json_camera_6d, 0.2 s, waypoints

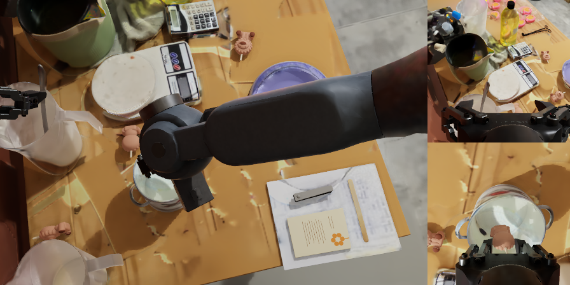R -103 37 856, -20 12 97, -88 42 -23, 37. L -279 -78 622, 24 -23 94, 95 24 -19, 103. Camera 855, -9 -34 -94
{"right": {"position": [-0.103, 0.037, 0.856], "rotation": [0.433, 0.901, -0.023, -0.879, 0.416, -0.233], "gripper": 0.037}, "left": {"position": [-0.279, -0.078, 0.622], "rotation": [0.183, -0.945, -0.272, 0.953, 0.238, -0.186], "gripper": 0.103}}

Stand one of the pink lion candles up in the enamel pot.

{"right": {"position": [-0.105, 0.037, 0.858], "rotation": [0.451, 0.892, -0.029, -0.875, 0.435, -0.210], "gripper": 0.013}, "left": {"position": [-0.279, -0.078, 0.622], "rotation": [0.183, -0.945, -0.272, 0.953, 0.238, -0.186], "gripper": 0.103}}
